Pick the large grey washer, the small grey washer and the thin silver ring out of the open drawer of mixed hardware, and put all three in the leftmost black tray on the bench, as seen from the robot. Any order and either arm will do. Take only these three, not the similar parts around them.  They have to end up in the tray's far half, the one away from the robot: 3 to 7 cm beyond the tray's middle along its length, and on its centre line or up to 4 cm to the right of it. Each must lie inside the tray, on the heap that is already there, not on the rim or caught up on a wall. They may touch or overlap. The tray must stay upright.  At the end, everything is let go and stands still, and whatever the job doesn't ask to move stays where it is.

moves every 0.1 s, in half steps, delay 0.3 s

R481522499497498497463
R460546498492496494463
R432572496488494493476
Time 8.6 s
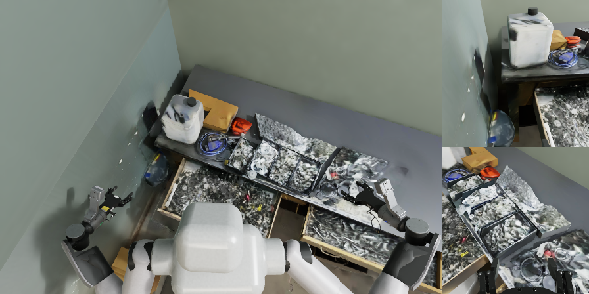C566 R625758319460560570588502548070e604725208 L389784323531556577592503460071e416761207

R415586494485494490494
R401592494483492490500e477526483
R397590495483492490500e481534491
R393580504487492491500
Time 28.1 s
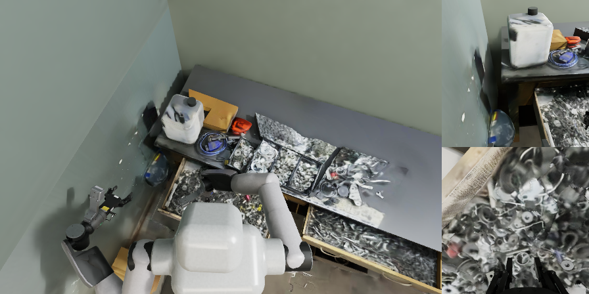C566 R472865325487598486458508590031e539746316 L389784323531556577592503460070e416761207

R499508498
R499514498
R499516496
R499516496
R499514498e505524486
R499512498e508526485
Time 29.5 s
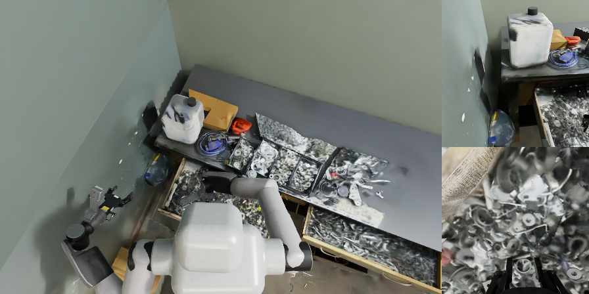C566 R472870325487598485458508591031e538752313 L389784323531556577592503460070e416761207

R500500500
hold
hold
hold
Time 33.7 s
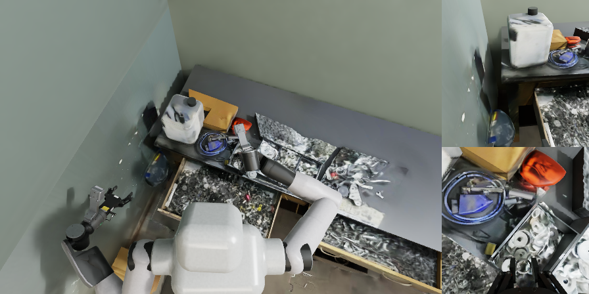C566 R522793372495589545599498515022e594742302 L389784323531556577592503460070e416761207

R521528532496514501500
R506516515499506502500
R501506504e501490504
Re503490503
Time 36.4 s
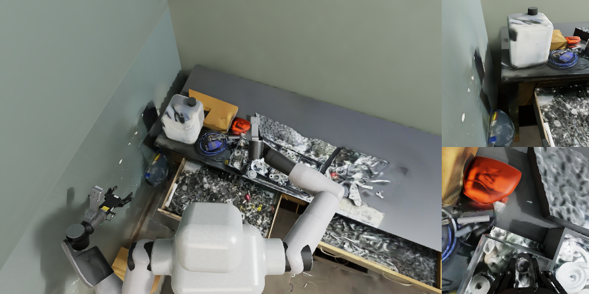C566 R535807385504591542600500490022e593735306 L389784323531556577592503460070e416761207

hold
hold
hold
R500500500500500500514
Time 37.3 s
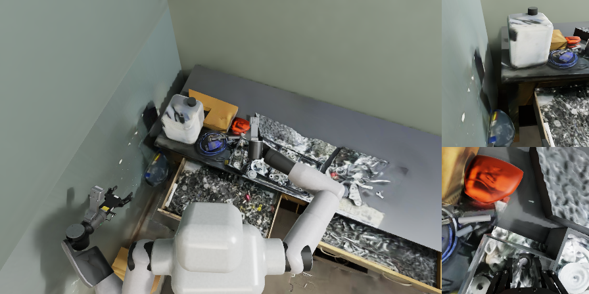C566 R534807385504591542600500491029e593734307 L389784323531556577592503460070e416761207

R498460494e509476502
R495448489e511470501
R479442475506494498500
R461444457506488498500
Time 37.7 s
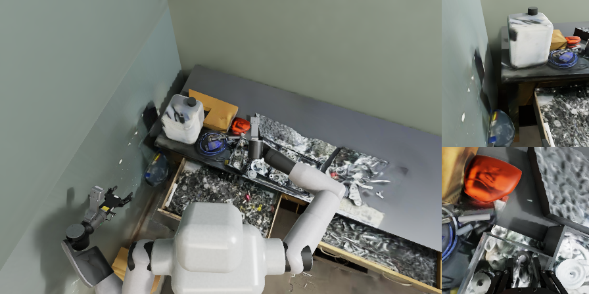C566 R534805384504591541600500490027e593733307 L389784323531556577592503460070e416761207

R431458436506478498500
R412466429507472496500
R400492422503468497500
R396508423503466497500
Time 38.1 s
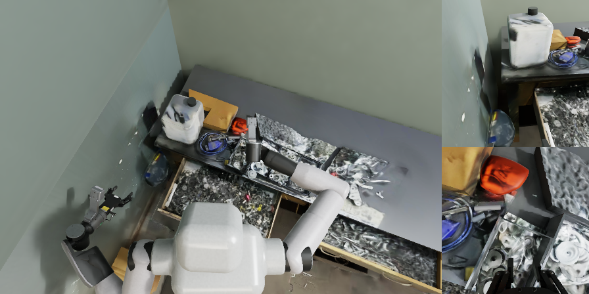C566 R529795377503590544600498496027e595729307 L389784323531556577592503460070e416761207

R400532423499464496500e458502530
R402548423497462497500e453502532
R414560434496462495500
R416572434493460496500
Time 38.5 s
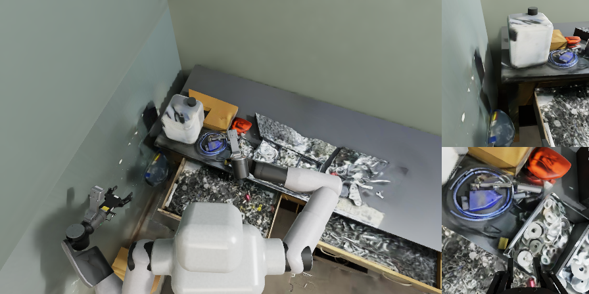C566 R509794362496589546598496518027e589730311 L389784323531556577592503460070e416761207

R425588439490460494500
R433596444490462492500e443526518
R443606449487464491500e442528514
R448608454487464491500
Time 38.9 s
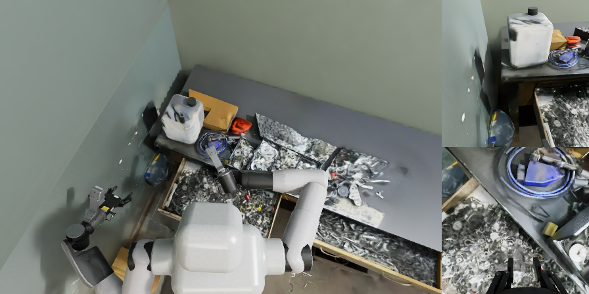C566 R492807349486590541589494545027e579733316 L389784323531556577592503460070e416761207

R458616462485466490500
R465620464484466488500
R474622474486470487500e434554487
R479622477486472485500e430560478
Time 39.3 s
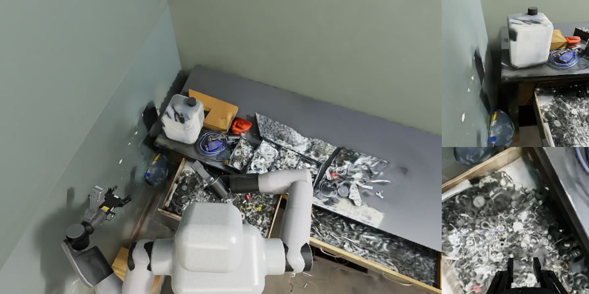C566 R481825340482594530576494565027e569738318 L389784323531556577592503460070e416761207

R486610479486480487500
R490590486491484490500
R496564495494490493500
R499546496496494493500e470526481
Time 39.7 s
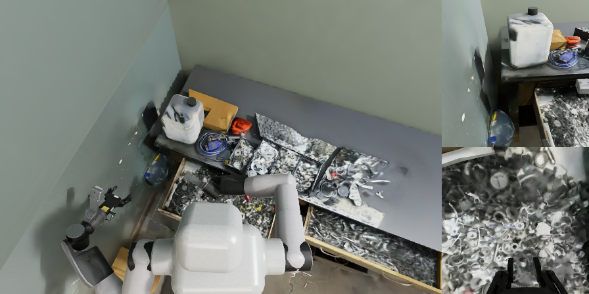C566 R475852335486598515557496582027e554748316 L389784323531556577592503460070e416761207

R499524498e488520485
R495508491
R497500497
hold
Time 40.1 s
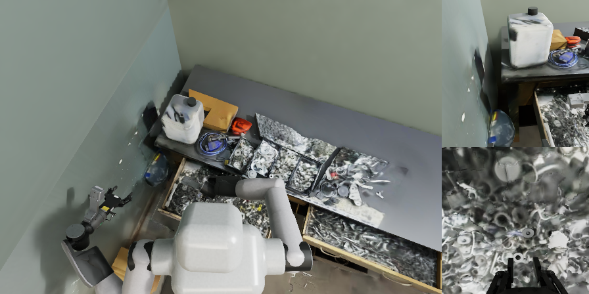C566 R474865334490599511551496586027e546753313 L389784323531556577592503460070e416761207

hold
R497506497
R497512497502498499500
R497516497504498499500
R498516494506500498500
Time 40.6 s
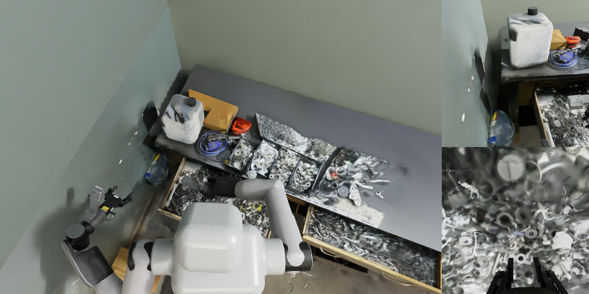C566 R474865334490599510551496586027e545754312 L389784323531556577592503460070e416761207

R499514496e498520484
R499514496e498520484
R499510496
R501508498
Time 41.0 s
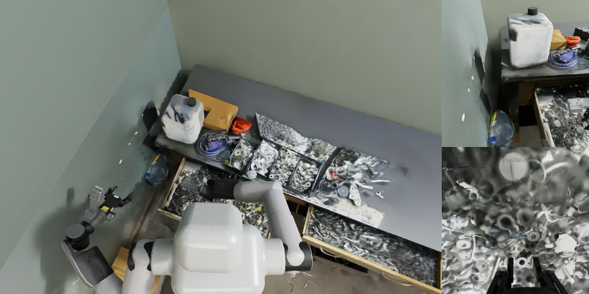C566 R474868333491599513550494586027e544755311 L389784323531556577592503460070e416761207

R499508498
R499508498
R499506498
R499506498e499514488
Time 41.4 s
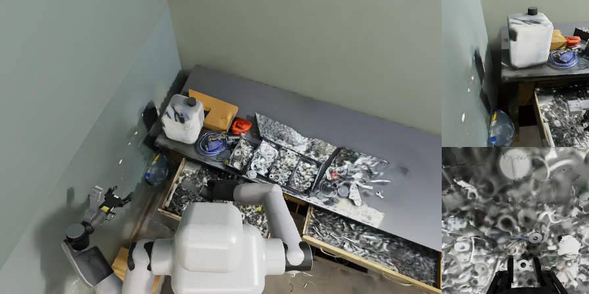C566 R474870333491599513550493586027e543758309 L389784323531556577592503460070e416761207

R499506498e501514489
R501506496
R500500500
hold
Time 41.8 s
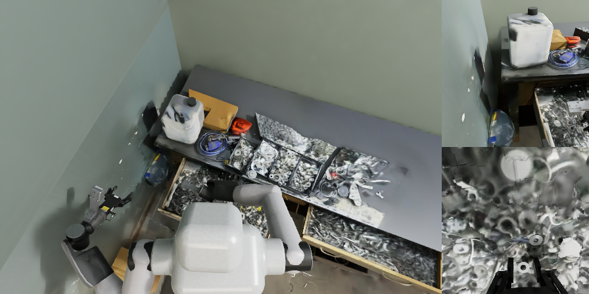C566 R473870333491599514549492587027e543759308 L389784323531556577592503460070e416761207

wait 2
R500502500
R500504500
R500506500500500500492
R500506500502500499493
R502506499502500499486
R501504498500500500489
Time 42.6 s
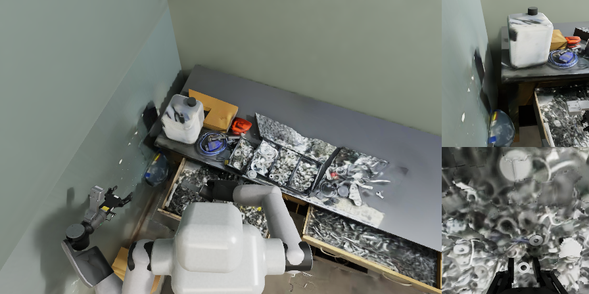C566 R473871333491599513550493586025e543760308 L389784323531556577592503460070e416761207

R503502497499500498494
R504502499499500498495
R502492499
R502482499e516504498
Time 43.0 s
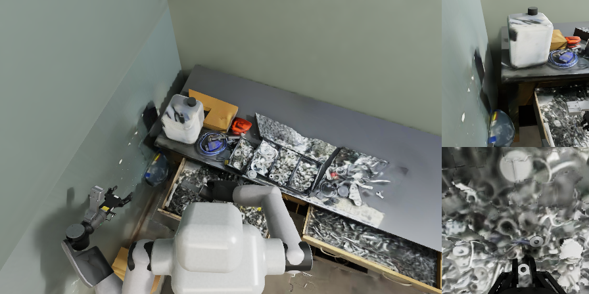C566 R473871333491599514550493586015e543760307 L389784323531556577592503460070e416761207

R501462502500500500507e527500501
R498450499
R496466501
R497486505
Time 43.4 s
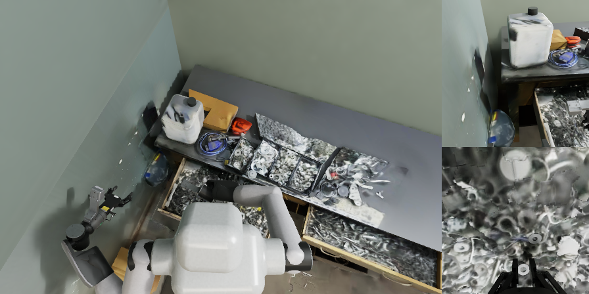C566 R474869333492599513550492586015e544760307 L389784323531556577592503460070e416761207

R501498504
hold
hold
hold
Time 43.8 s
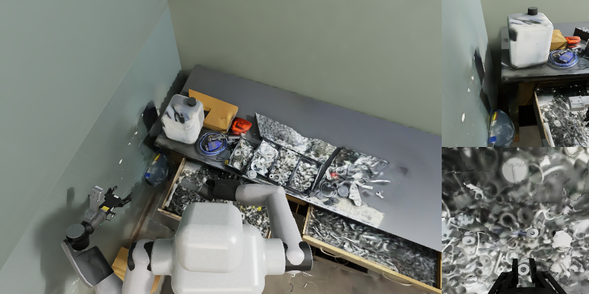C566 R473864333492599513550493586015e548759308 L389784323531556577592503460070e416761207

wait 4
R500470500503504503500
R502440501506508507500
R506408509508516512500
R514388513511522516500
R522378519512528515500
R526378520512530515500
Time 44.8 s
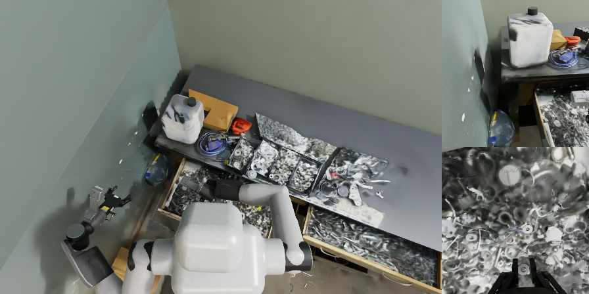C566 R474855334490598517555492583015e553759308 L389784323531556577592503460070e416761207

R535382528514532515500
R545386535514534513500
R555390543511536511500
R560394552511538511500
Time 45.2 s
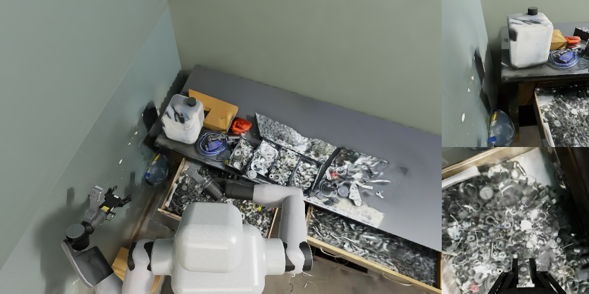C566 R479830338485595528571491570015e567758306 L389784323531556577592503460070e416761207

R570404560513540509500e560392544
R582408571514538505500e560372544
R593418583511536503500
R595428584509538504500
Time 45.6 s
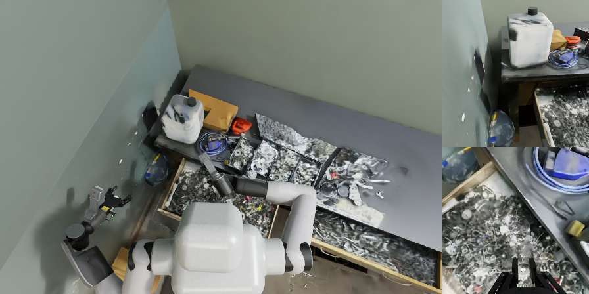C566 R489809346486591538588494547015e577751307 L389784323531556577592503460070e416761207

R601452580504538505500e549444489
R604466586501536504500
R609490588499536502500
R605508588499532504500
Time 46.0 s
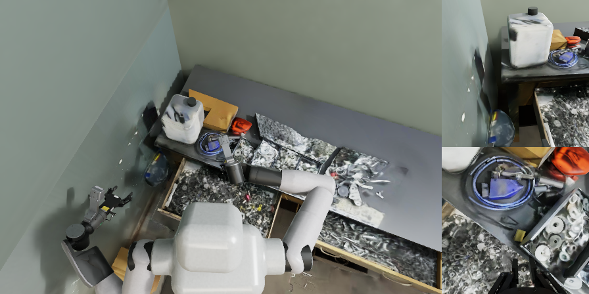C566 R507795360494589545597496522015e588733310 L389784323531556577592503460070e416761207

R586528572497526503500
R570536558494522502500
R542538538494514502500
R524534527497508503500
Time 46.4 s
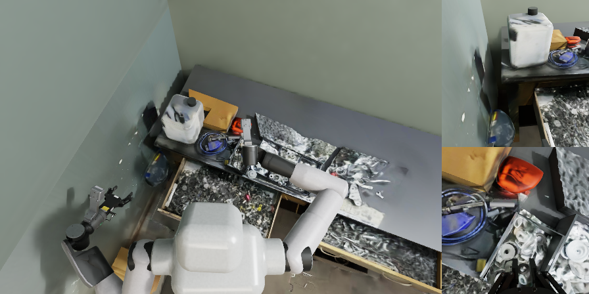C566 R527794378501589545600499499015e594729307 L389784323531556577592503460070e416761207

R509520510
R504510501
R499504498
hold
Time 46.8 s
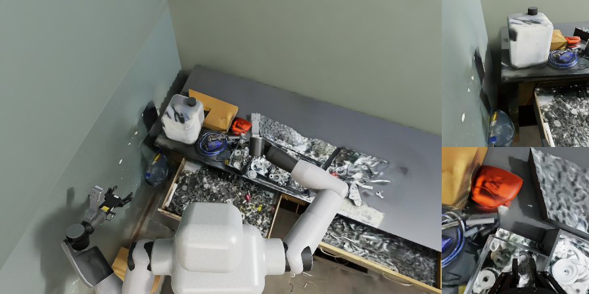C566 R534800385503590543600501491015e594730307 L389784323531556577592503460070e416761207

R501504498
R501504498
hold
hold
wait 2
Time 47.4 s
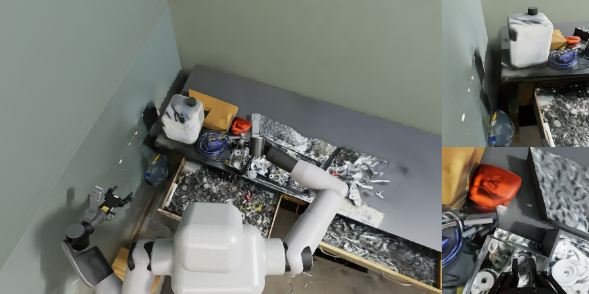C566 R534801385503591542600501490015e594730307 L389784323531556577592503460070e416761207

R500504500
R500508500
R500510500
R500506500
R501506502
R501508502
R500512500
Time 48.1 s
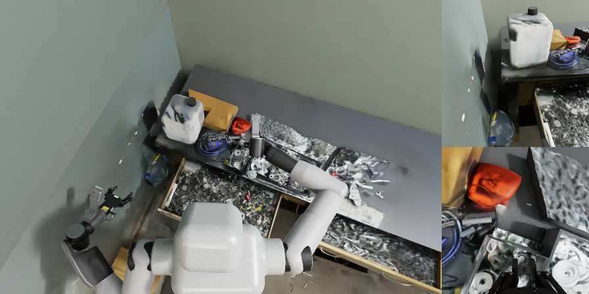C566 R535802385504591542600500491015e594731307 L389784323531556577592503460070e416761207

R498508501
R498506501e497490505
R498508501e498490507
R501506502
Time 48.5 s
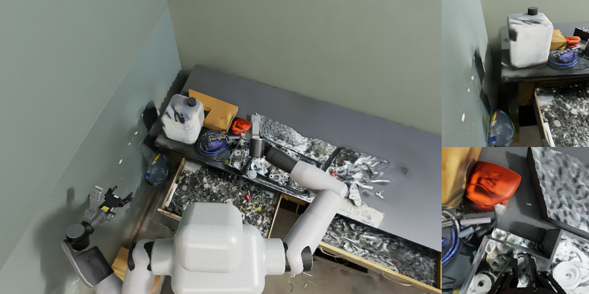C566 R535804385504591542600500491015e594731307 L389784323531556577592503460070e416761207

R499502502
R499504502
R499508502
R500510500
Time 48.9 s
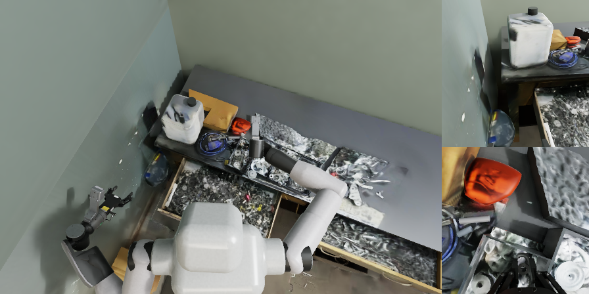C566 R535805385504591542600500491015e593730308 L389784323531556577592503460070e416761207

R500510500
R500510500
R498506501
hold
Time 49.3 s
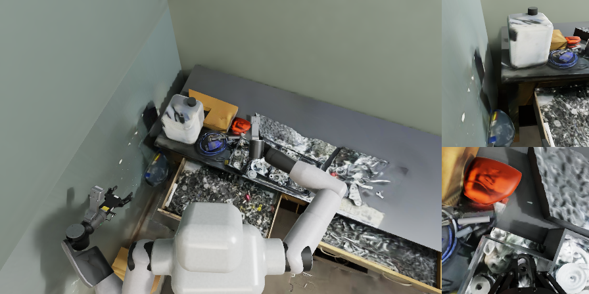C566 R535807385504591542600500491015e593730308 L389784323531556577592503460070e416761207

hold
hold
hold
R501500502500500500514
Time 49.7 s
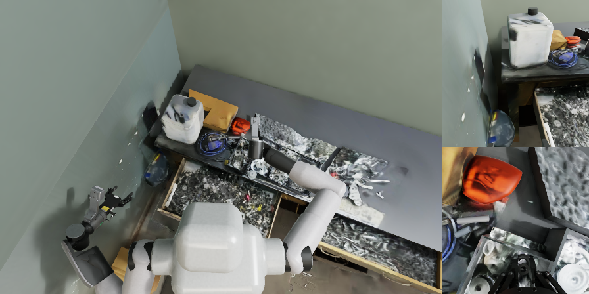C566 R535808385504591542600500491015e593731308 L389784323531556577592503460070e416761207

R500498500500500500506
hold
R502498499
R500488500
R499478498
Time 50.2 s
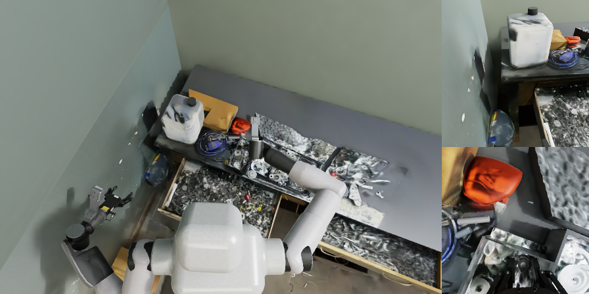C566 R534808385503591542600501491023e593731308 L389784323531556577592503460070e416761207

R496458495
R495446489
R492442477
R492444465
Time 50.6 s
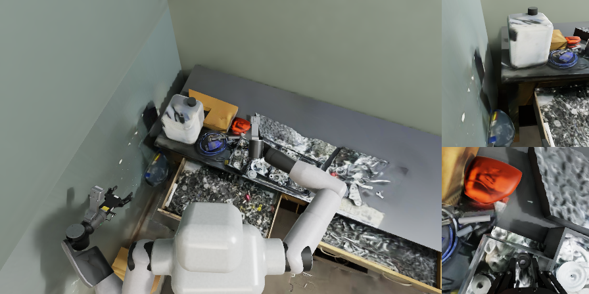C566 R534805385504591542600500490021e593730308 L389784323531556577592503460070e416761207

R493460467502500499540
R495474472502500499540
R496488485500500500535
R499494498502500499516
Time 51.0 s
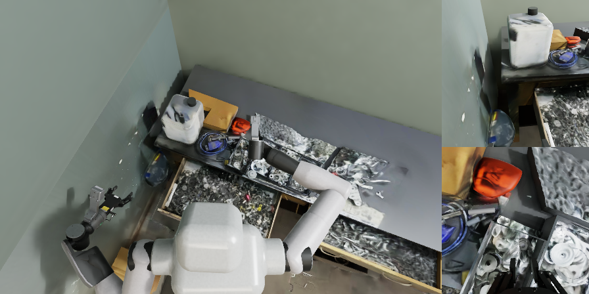C566 R533796379504591541600500490021e596727307 L389784323531556577592503460070e416761207

R501496502502500499506
hold
hold
hold
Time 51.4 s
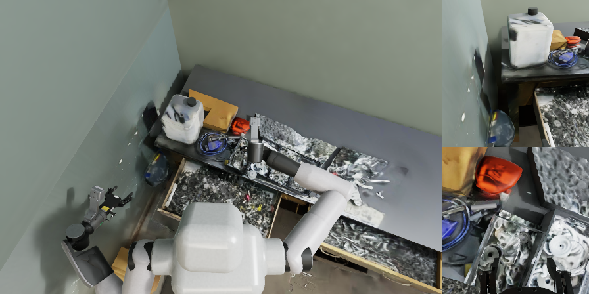C566 R532793376504591542600500490068e597726306 L389784323531556577592503460070e416761207

hold
hold
hold
hold
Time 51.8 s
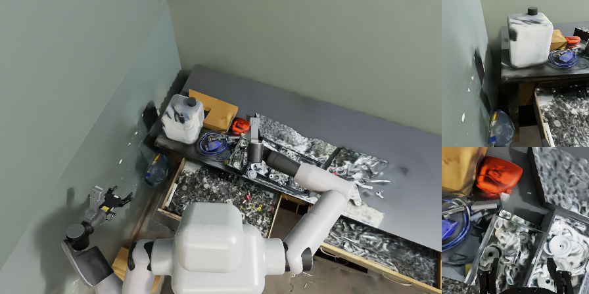C566 R532793376504590542600500490069e597726306 L389784323531556577592503460070e416761207

hold
hold
hold
hold
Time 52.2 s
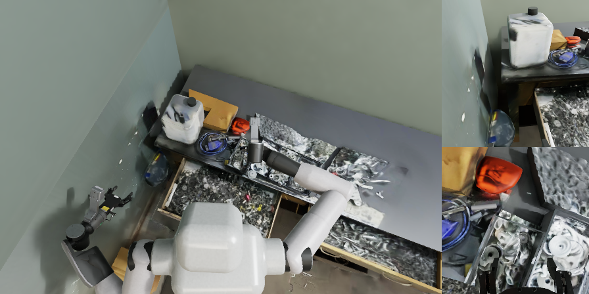C566 R532793376504590542600500490069e597726306 L389784323531556577592503460070e416761207

hold
hold
hold
hold
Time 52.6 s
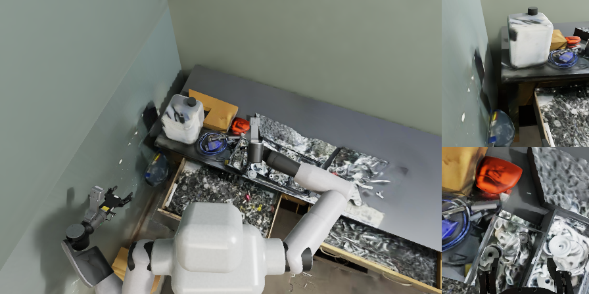C566 R532793376504590542600500490069e597726306 L389784323531556577592503460070e416761207

done
